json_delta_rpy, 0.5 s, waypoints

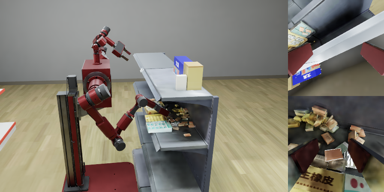R 516 -124 55, 83 13 -55, 20 -98 7, 53. L 259 497 371, 77 1 -64, 30 88 37, 92. Camera 82 -1767 818, 13 93 -34, 99 -14 0

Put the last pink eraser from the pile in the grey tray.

{"right": {"position": {"x": 6.2, "y": 1.1, "z": -24.0}, "rotation": {"roll": -0.7, "pitch": 4.9, "yaw": 9.0}}, "left": {"position": {"x": 0.2, "y": 1.9, "z": 1.9}}}
